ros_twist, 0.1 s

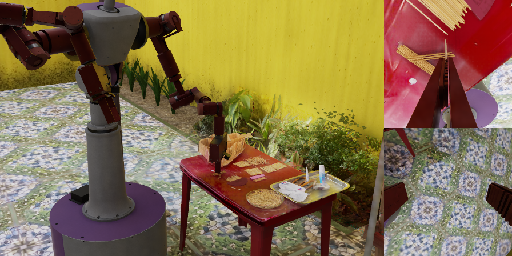R 509 -404 477, 48 1 -88, 56 -77 29, 92. L 468 252 38, 0 0 -100, 33 -95 0, 0. Base. Camera 1403 -1231 881, -55 76 -34, 81 59 0

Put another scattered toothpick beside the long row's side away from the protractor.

right_twist: {linear: {x: 0.000, y: 0.000, z: 0.000}, angular: {x: 0.00, y: 0.00, z: 0.00}}
right_gripper: {position: 0.092}
left_twist: {linear: {x: 0.070, y: 0.059, z: -0.001}, angular: {x: 0.00, y: -0.05, z: 1.27}}
left_gripper: {position: 0.000}
cmd_vel: {linear: {x: 0.000, y: 0.000}, angular: {z: 0.00}}
